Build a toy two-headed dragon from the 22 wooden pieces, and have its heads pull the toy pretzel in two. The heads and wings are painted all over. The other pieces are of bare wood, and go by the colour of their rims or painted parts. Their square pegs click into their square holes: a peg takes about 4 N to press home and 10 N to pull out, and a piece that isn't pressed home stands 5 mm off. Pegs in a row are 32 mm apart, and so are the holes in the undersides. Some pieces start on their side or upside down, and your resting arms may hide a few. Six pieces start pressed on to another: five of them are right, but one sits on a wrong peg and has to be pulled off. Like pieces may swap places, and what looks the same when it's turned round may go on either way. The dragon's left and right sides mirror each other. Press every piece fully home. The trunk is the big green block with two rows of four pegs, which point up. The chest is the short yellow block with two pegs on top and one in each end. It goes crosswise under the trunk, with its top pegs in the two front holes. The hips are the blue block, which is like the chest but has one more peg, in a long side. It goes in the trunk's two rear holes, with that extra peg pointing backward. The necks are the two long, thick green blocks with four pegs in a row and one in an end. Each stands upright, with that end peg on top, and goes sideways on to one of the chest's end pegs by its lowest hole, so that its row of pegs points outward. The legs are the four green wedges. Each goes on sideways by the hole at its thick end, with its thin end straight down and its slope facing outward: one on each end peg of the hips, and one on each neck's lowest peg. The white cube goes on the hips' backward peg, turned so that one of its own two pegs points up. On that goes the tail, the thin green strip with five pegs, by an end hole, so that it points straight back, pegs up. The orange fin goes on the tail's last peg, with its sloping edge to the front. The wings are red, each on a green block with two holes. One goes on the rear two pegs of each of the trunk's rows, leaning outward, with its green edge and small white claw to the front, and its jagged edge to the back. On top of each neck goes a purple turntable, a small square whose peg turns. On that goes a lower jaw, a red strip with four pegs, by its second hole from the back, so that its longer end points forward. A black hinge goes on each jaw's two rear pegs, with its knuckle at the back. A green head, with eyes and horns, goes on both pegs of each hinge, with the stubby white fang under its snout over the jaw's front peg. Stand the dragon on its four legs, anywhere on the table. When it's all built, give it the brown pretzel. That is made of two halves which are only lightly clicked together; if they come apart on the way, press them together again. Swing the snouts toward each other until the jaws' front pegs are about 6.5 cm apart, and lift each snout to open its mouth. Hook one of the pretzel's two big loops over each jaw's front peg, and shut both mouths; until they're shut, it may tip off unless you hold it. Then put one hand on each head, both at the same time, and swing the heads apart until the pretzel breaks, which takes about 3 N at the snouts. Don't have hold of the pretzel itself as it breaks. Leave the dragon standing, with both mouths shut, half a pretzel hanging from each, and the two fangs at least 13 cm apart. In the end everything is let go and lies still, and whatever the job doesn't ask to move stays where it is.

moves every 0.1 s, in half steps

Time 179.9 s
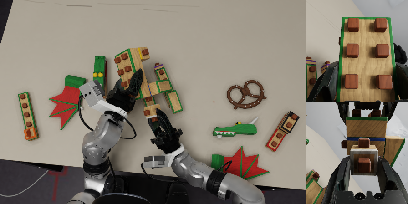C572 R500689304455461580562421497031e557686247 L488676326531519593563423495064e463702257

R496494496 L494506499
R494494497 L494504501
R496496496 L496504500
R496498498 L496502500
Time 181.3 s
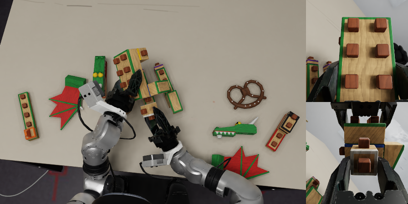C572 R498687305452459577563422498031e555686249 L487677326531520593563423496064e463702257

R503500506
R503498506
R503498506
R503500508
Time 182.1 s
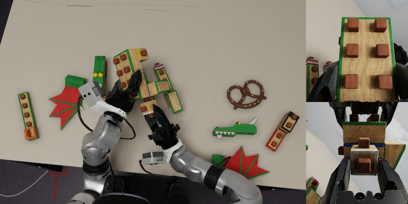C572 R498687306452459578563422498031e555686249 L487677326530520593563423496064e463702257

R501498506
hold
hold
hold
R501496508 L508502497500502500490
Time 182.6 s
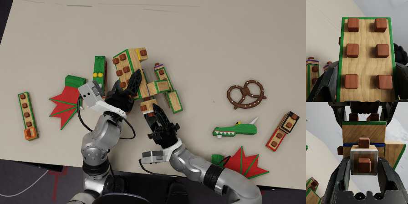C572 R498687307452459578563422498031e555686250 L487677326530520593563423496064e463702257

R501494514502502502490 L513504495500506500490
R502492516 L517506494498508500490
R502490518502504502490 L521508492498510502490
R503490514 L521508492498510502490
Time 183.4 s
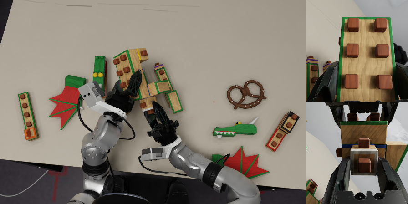C572 R497686309453459578563423498031e554686250 L487677325531520593563422496064e463703257

R503494506 L510502497498504502490
R500496504500502500490 L506500499500502500490
R500498502 L500498502500500500490
R500498500
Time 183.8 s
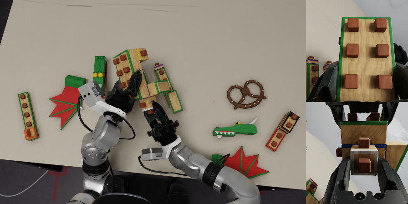C572 R497686309453459578563423498031e554686250 L487677326531520593563422496064e463702257

hold
hold
hold
hold
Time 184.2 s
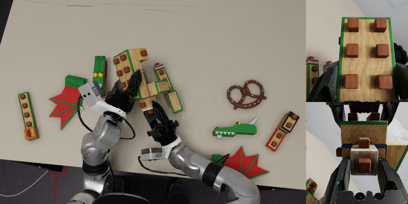C572 R497686309453459578563423497031e554686251 L487677326531520593563423496064e463702257

R500500502500500500516
R500500502500500500516
R500500500500500500513
hold
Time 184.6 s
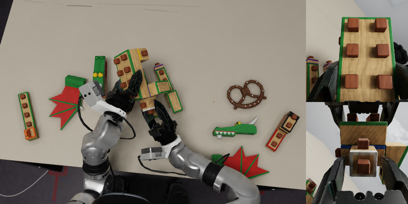C572 R497686309453459578563423497045e554686251 L488677326531520593563423495064e463702257

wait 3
R503504494
R505506489
R514512476 L498498500500498500490
R518518466498498500500 L496496500500496498490
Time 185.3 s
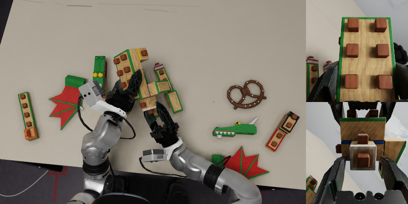C572 R499687308454459579564423497045e555686250 L488677326531520593563423496064e463702257

R513528470482492502500 L472470505499482486490
R502534480465486508500 L450444507495468476490
R492536497451484511500 L431428511494458464490
R487536505447486512500 L423434512490454461490
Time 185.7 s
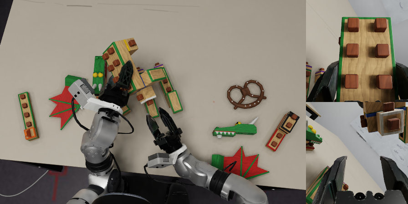C572 R500693305450474583566427516045e558685246 L481667327518518597550414507064e468698261

R483530512449488510500 L423448512485458457490
R485524514450490507500 L429454512485464453490
R487522511454492505500 L439470515483472450490
R489522507458494502500 L447476516480476448490
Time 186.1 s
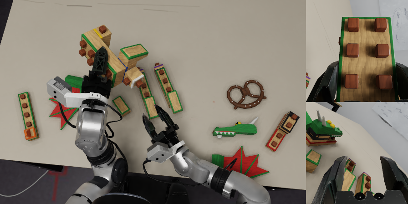C572 R497697307446495584567437539045e559683248 L470657329505522597519404521064e472689267

R487520505462496502500 L456484517478482446490
R488518503464496502500 L462488516478486446490
R488518503468498501500 L469498515478490444490e522446516
R488516501470500499500 L475500515478494444490e522444514
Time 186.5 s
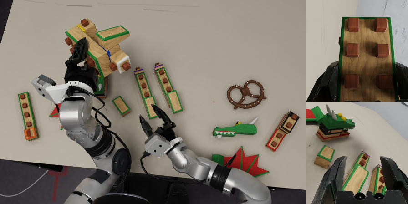C572 R495701308445512583567448552045e558681250 L464653331507531595483407531064e475680271

R488516501472502499500 L479506514476496446490
R486514498472502499500e491504507 L480510516474496448490
R486514498472504499500 L488514515474498448490
R488512497474504499500 L491514513474500446490
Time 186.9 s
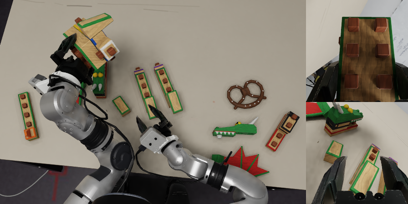C572 R493703308447526581568457559045e557681252 L461653333518538591452423542064e478670273

R488516497474506499500 L497526512472502449490
R486514498474506501500 L499532512470502449490
R484516498472508501500 L505540512471502451490
R486518498470510499500 L507540509472502449490
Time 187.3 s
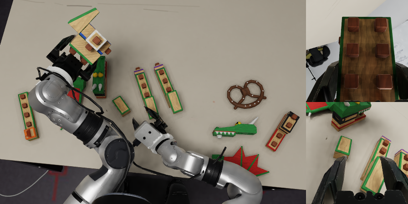C572 R490706307449539577570467563045e553682255 L461658335533543584430451552064e480660272

R484524500466514500500 L513548505473500451490
R486528501464516500500 L518554502475498450490
R482536504456520503500 L528572495475494452490
R481540506450522505500 L539582490479490452490e528512483
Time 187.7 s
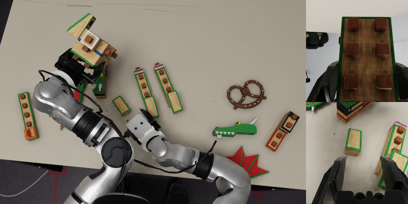C572 R487710306455553572575480562045e548683258 L464668335543545578419481555064e481659272

R477546511449522508500 L542584483486486459490e539520474
R479550514450522507500 L538582482490482467490
R488538515468516505500 L523546489498488482490
R496526517484510502500 L506512499503494492490
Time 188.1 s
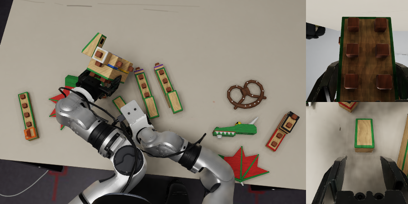C572 R482718308460570559583500555045e539684262 L472684331546543578412506548064e488663267

R499510512 L495488507506498501490
R497500508 L499486506506502503490
R498496504 L499484506506502503490
R498496502 L500484504506504503490
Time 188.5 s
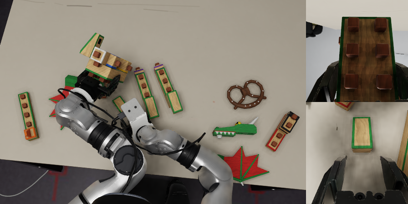C572 R482720309461571559584502554045e538684262 L471684331545543579412507546064e488663267

R498496502 L500486504506502503490
R498496504 L500490504504502504490
R498496502 L498496502
hold
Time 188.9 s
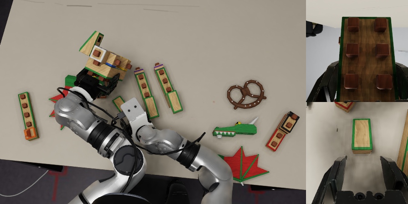C572 R482719309461570559584501554045e538684262 L471683332545541579412504547064e487663267

hold
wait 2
R493510509
R490518515502500502500
R492518517
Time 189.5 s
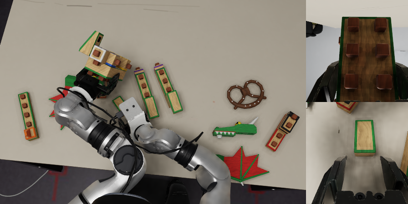C572 R480721310460570559584502555045e537685263 L471683332545541579412504547064e487663267

R496516517
R495516513
R495516513
R497512510
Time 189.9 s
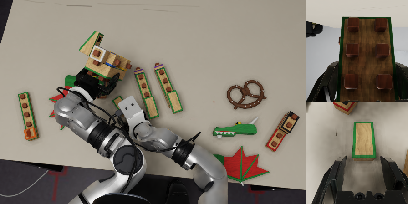C572 R479723312460570559584502554045e535685263 L471683332545541579412504547064e487663267

R497510510
R495512511
R495510511
R499508508
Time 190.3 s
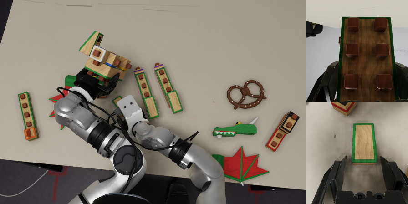C572 R478725314460570559584502554045e533685263 L471683332545541579412504547064e487663267

R499506506
R500504504
hold
R500500502502500500460
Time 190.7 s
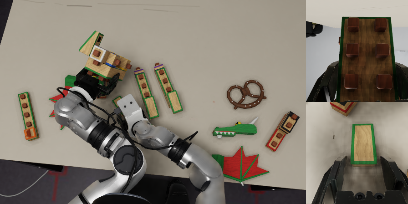C572 R478726314460570560584502554039e532685263 L471683332545541579412504547064e487663267

R500500502502500500460
R500500500500500500469
R500500500500500500470
R500500500500500500470
R500500500500500500470
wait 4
R500494500
R500488500
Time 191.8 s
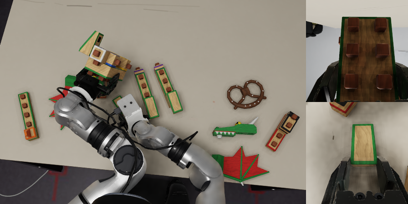C572 R478725314460569560584501554031e533685263 L471683332545542579412504547064e487663267

R502468498
R504450500500502504490
R521434492505508524490 L500498500500502500490
R535424484509516543490 L500496500500504502490
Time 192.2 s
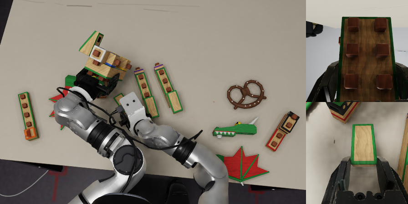C572 R482718314459566562586505551031e537685262 L471683332545542579412504548064e487663267

R548418483514522559490 L498494500e496482504
R544412483517522569490 L500494498500504504490e496478502
R554410494518522573490 L501498494498502500490
R557406502516522575490 L503502492496498500490
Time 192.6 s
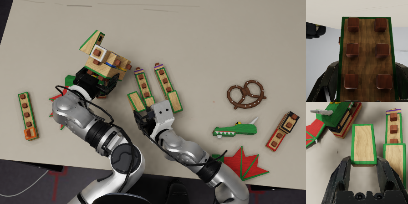C572 R492708311448544573585534540031e550690250 L471682332546543578413503550064e487660267

R558398516510520573490 L508500483496486496490
R559394522504518574490 L516500476493478493490
R549396525500520574490 L526510465490472485490
R539402522496522575490e488522483 L526520461488466483490
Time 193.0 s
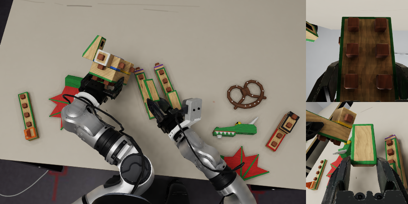C572 R500692314444519581568566532031e553692244 L475682327539544581409508540064e493660262

R521408512498524573490 L538532460488476481490
R514414502500526570490 L539536466490486483490e529506453
R507424491503528566490 L541540473491502487490e515508470
R502432486505526562490 L548542477493514491490
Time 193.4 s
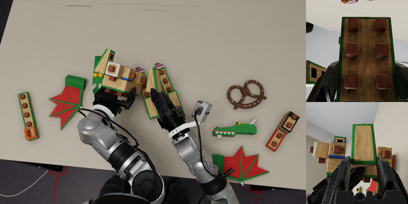C572 R501678315454497589539589523031e546698241 L482688322538547580407517534064e498661254

R497456488504518540490 L538532482495514494490
R493478495504512520490e459520492 L529516487498510496490
R492498497500504504490e477510494 L515506494
R493502495 L508502497
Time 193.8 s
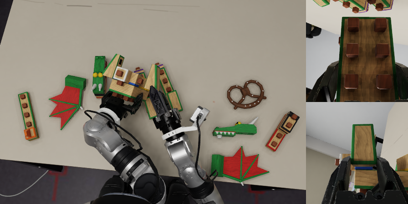C572 R500673315461489591527594523031e539702240 L486692320542548577410518538064e499662252

R500506496 L506500499
R498504496 L504500498
R495504494 L504500498
R495504494 L504500500
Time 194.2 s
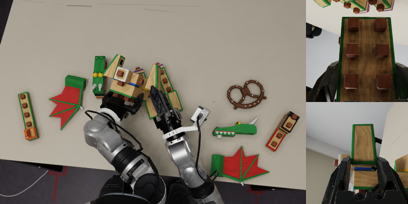C572 R501673315462490592528593522031e539702240 L486692319543548577410519539064e499663252

R495502494
R496502496
hold
hold
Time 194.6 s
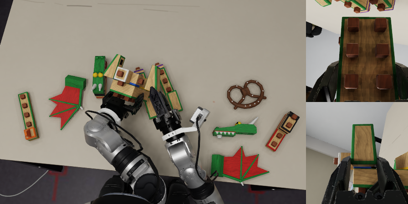C572 R500674314461490591528593522031e539702240 L487692320543547577410519539064e499663252

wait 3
R498500500498500502490
R494500503496500504490
R490500505
R487500505
R487504507
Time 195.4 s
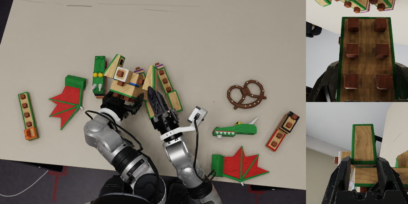C572 R499674314461491591527594521031e538702240 L486692320543547577410519539064e499663252

R491502507
R495502507
R496500504
R498500502
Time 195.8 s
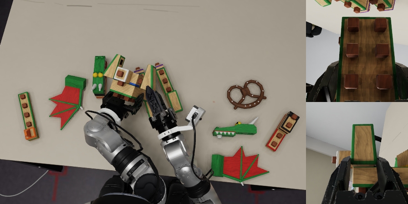C572 R498675315461491592527594521031e537702241 L486692320543547577410519539064e499663252

R496498502
R496498502
R494500505
R494500505
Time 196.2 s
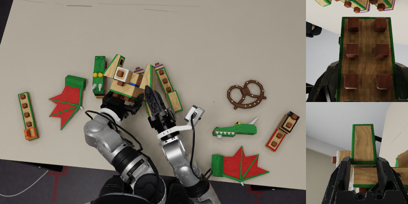C572 R497674315461491592527594521031e536702241 L486692320543547577410519539064e499663252

R492500505
R492500503
R494500503
hold
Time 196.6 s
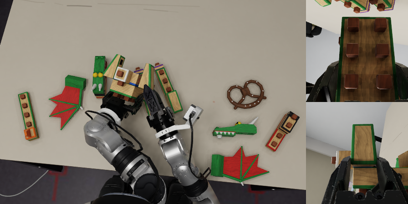C572 R497675316461491592527594521031e536702242 L486692320543547577410519539064e499663252

hold
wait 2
R488502499500496498490 L508498497502504498490
R480506498500494498490 L516494496502508498490
R472508497498490498490 L524492495504512498490
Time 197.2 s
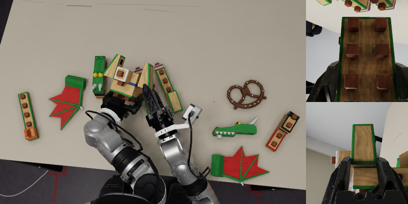C572 R496674316461490592526594521031e535702242 L487691320543547577410520539064e499663252

R467510495498490498490 L529494493504514498490
R471510495496490496490 L529494493502514498490
R475510495496490496490 L528494495502514498490
R475510493496490496490 L529494493502516498490
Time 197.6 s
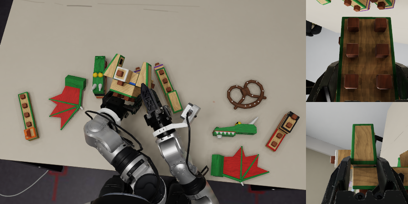C572 R495674317461490591526594521031e535702243 L487691320543546578410519539064e499662252

R477510492498490496490 L531494493502516498490
R477510492498490496490 L531494493502516498490
R483510494498494498490 L523496493502512498490
R487508495 L517498494500510498490
R492506497498498498490 L513500495500506500490
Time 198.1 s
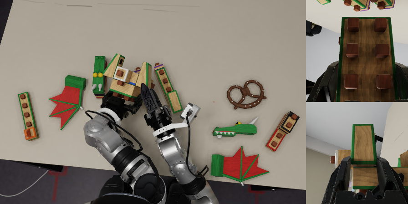C572 R495674317461490591526594521031e535702243 L486691320543546578410519539064e499662252

R496504498 L508500495500504500490
R500504500500500500490 L502502498498502500490
R502502500 L502502498
L504502498
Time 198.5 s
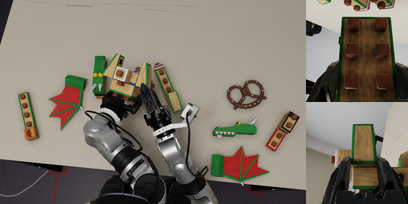C572 R495674317461490591526594522031e535702243 L486691320543546578410519539064e499662252

R498504498 L504502498
R498506498 L504504498
R498506498 L504504498
R498504498 L504502498
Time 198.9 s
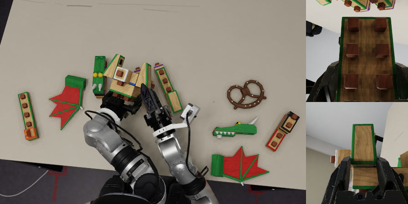C572 R495675316461490591526594522031e535702243 L486691320543547577410520539064e499662252

hold
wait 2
R498502500498500498516
R500502500498500500516
R500500500498500500513
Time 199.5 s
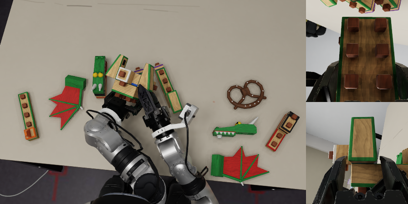C572 R494676316459492591528594521044e535702242 L488691319546547575411521542064e499663252

R506494501 L490500503502494502490
R506496503 L490500503502494502490
R504496502 L494500503
R504496502 L496498502
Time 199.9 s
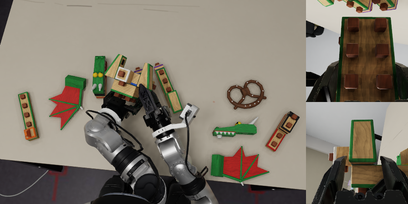C572 R494675316460491591527594521045e535702242 L487691319544547576411519540064e499663252

R506498495
R507498487
R511504473500500496500 L490498501502496502490
R516508462499498494500 L482494504504494504490
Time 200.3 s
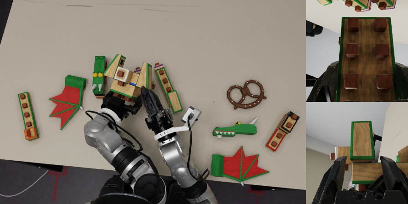C572 R496676314461492592527594520045e536703240 L486691320543546578410519539064e499663252

R512516462498494482500 L443476512515480510490
R505522469497490474500 L410460520526470515490
R498526482495490468500 L381448519532460519490
R497528490493490471500 L376446511532458519490
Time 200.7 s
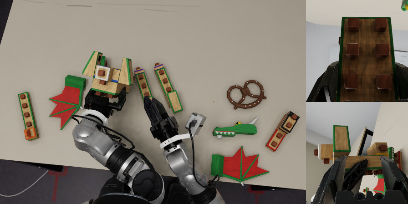C572 R498678309457498590538590520045e541702237 L474687322528540587404508527064e498663254

R497528494493490471500 L377442501528458519490
R498528496493490473500 L377442493524456520490
R500526498493492475500 L380440485520456522490
R500524498493494475500 L381442479516456522490
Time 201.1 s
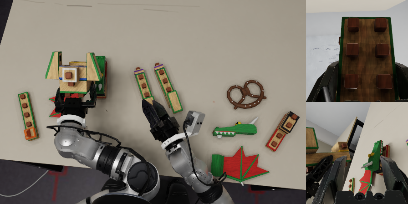C572 R497683309452509587553583520045e546699239 L451675321497526597400494499064e495662259

R502526498493494477500 L384440472514454523490
R502526498493494477500 L386442466511452523490
R502526498493494477500 L391438463507452525490
R502526500493494477500 L391432461505450528490e478488524
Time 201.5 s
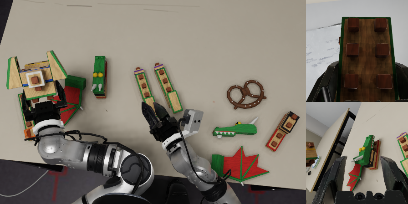C572 R497686308451518585562575520045e549697240 L430665315466517593407482469064e491659263

R502526500494494479500 L399428459503450530490e480490522
R504526500494494481500 L405426458501450530490
R504526500494496481500 L413424457499450530490
R506524499494496481500 L419424460497450532490
